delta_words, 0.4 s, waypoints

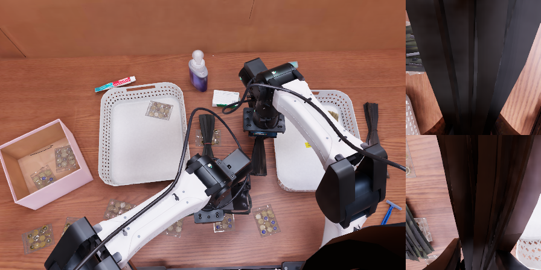R 154 750 351, 2 100 -3, 100 -2 -5, 23. L 10 771 160, -1 100 -1, 9 -1 -100, 21. Camera 896, 0 91 42, 100 0 0

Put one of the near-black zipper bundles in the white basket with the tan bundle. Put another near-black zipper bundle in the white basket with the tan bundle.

R right 62 up 6 away 10 tipnear 2 ccw 1 close 23 L right 5 down 7 away 5 tipnear 2 ccw 3 tipleft 1 close 21
